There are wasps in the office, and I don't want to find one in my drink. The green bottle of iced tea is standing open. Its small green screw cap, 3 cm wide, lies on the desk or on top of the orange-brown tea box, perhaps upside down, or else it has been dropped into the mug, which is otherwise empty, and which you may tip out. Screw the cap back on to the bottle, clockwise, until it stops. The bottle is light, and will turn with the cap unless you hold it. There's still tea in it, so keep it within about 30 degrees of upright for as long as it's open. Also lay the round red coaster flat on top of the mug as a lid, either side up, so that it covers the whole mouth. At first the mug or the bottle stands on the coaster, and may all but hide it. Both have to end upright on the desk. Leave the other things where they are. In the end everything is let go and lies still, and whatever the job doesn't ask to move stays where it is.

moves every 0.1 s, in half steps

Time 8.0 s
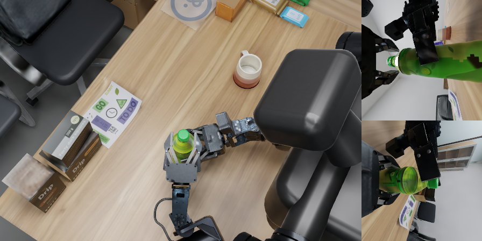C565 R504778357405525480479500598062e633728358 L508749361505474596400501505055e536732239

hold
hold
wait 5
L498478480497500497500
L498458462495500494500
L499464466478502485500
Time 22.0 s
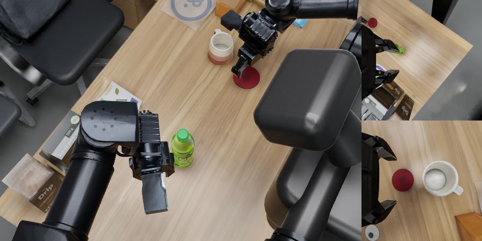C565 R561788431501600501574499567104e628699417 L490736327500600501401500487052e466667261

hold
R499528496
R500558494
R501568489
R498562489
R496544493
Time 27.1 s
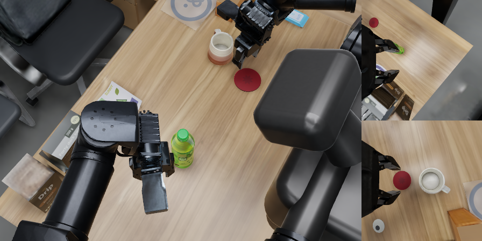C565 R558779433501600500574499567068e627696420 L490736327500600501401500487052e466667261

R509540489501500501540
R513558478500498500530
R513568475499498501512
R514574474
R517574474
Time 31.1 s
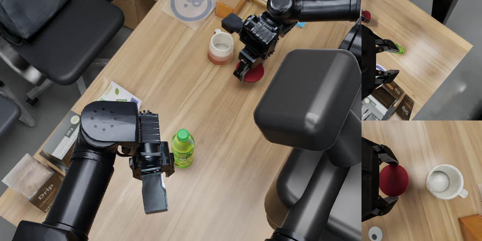C565 R561785428501600500574499567090e629698417 L490736327500600501401500487052e466667261

R465420545
R454436557
R438460572
R425474581
R425480570
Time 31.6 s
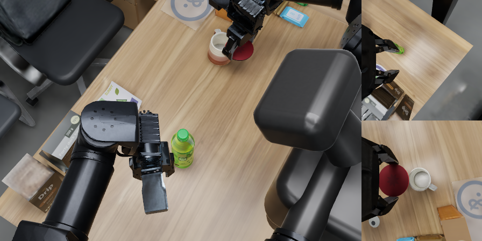C565 R551776442502600501574498568090e618698422 L490736327500600501401500487052e466667261

R433480560
R460486536
R478488514
R493494504
R496496501
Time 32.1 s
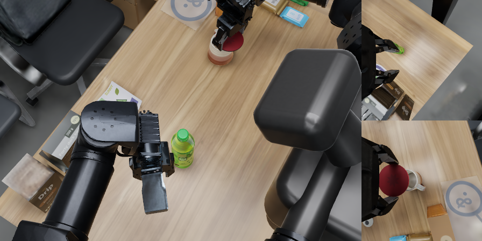C565 R545774448501600502574499567090e609699423 L490736327500600501401500487052e466667261

R494496503
R494496503
R496496501
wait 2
R488514513
R477528526
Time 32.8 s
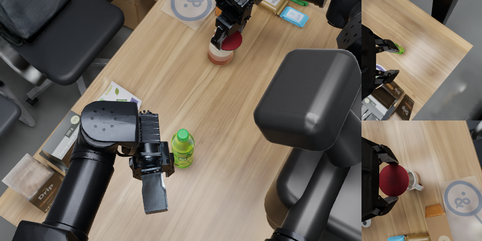C565 R544776450500600502574498567090e607699423 L490736327500600501401500487052e466667261

R476532521
R478528514
R490522507
R494516500e490490507
R500508500499500499514e497488508
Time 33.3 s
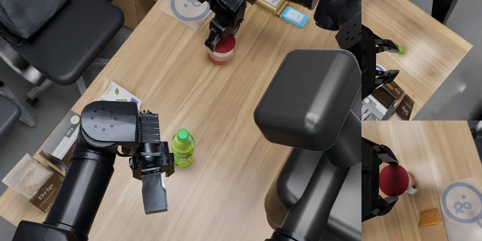C565 R540782452500600501574500567091e601700423 L490736327500600501401500487052e466667261

R505500506500500497512
R504498504500500500509
hold
R504500502
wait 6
R499468501500500500505
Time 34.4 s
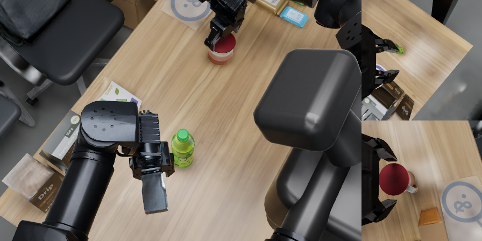C565 R540781452500600501574499567102e601698424 L490736327500600501401500487052e466667261

R499436501500500500505
R500424506
R500428506
R500458506
R498486504
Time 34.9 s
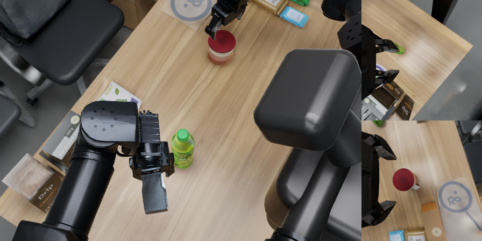C565 R540767453500600501574499567106e604694426 L490736327500600501401500487052e466667261

hold
hold
hold
hold
hold
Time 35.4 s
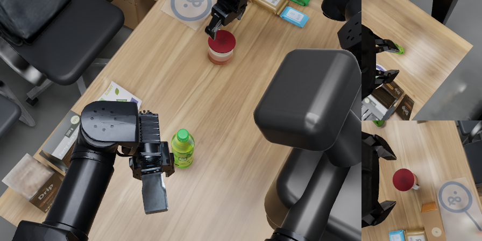C565 R540767453500600501574499567106e604694426 L490736327500600501401500487052e466667261

hold
hold
hold
hold
hold
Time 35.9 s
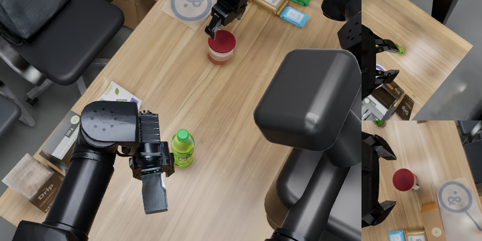C565 R540767453500600501574499567106e604694426 L490736327500600501401500487052e466667261

hold
hold
hold
hold
hold
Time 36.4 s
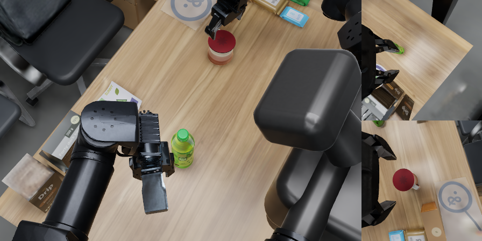C565 R540767453500600501574499567106e604694426 L490736327500600501401500487052e466667261

done
